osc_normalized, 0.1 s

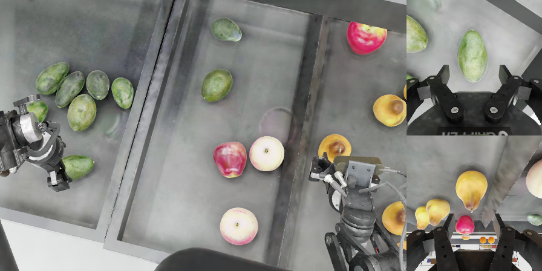R 464 -175 129, 65 9 -75, -13 99 0, 62. L 281 405 83, 4 -7 -100, -85 -53 1, 79. Camera 93 17 1297, 27 9 -96, 30 -95 0

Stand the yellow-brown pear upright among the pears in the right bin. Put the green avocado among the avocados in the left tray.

[-0.036, -0.003, 0.082, 0.000, 0.000, 0.000, -0.42, -0.019, 0.007, 0.099, 0.000, 0.000, 0.000, -0.82]
